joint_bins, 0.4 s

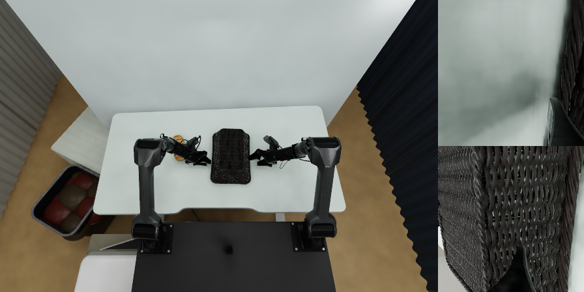R joints -2 136 -60 81 51 -70, 358 -129 56, 7 75 -65, -4 -65 -76, 70. L joints -6 140 -74 -64 50 48, 362 111 33, -5 -71 -70, 0 -70 71, 23. Camera -145 36 1144, 47 1 -88, -1 -100 -1

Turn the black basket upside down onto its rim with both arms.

138 130 126 138 125 128 178 119 132 126 120 123 127 55
